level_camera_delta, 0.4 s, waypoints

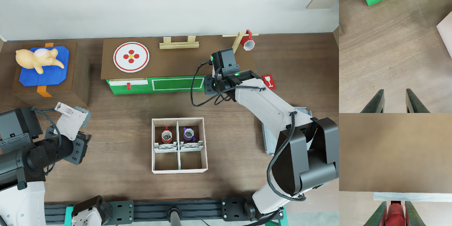R 171 688 373, -3 88 47, 100 0 5, 14. L -238 561 139, 18 87 46, 93 0 -37, 19. Camera 791, 0 94 35, 100 0 0

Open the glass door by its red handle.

R516502460497477499494 L500500500500500500501
